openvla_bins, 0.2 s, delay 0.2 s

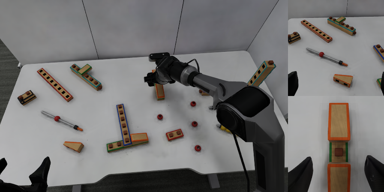R 66 -70 795, -6 7 100, 99 -13 7, 62. L -289 163 440, -1 -47 88, 100 -3 -1, 100. Camera 704, -1 -54 -84

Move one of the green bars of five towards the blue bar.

127 128 126 127 128 128 158 128 128 128 128 128 128 255
